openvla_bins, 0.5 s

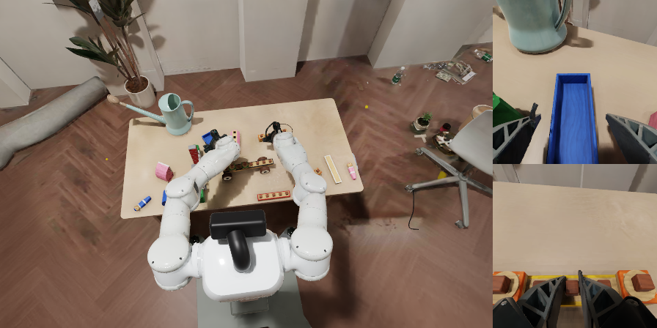R 144 -157 1520, -16 -28 95, 97 -22 9, 13. L -173 -111 1464, -37 -19 91, 84 -49 24, 71. Camera 1304, -2 -46 -89

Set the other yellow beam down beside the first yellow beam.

149 135 63 126 117 107 0 128 128 128 128 128 128 220
